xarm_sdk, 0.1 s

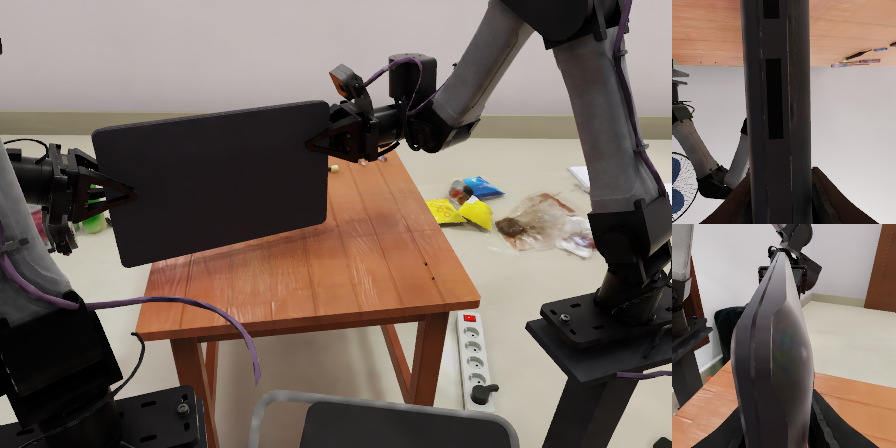R 330 5 162, -15 99 -3, 99 15 2, 24. L 291 265 139, 18 -92 -35, 98 18 3, 24. Camera -354 182 465, 80 -26 -54, -30 -95 1
right.set_servo_cartesian([329.7, 4.6, 161.7, 148.7, -88.3, 129.7])
right.set_gripper_position(226)
left.set_servo_cartesian([291.2, 265.2, 138.8, 175.5, 69.7, 96.2])
left.set_gripper_position(231)

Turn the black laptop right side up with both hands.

right.set_servo_cartesian([339.2, 5.6, 177.6, 269.5, -78.3, 12.9])
right.set_gripper_position(0)
left.set_servo_cartesian([280.0, 260.5, 142.7, 230.0, 66.4, 150.0])
left.set_gripper_position(0)
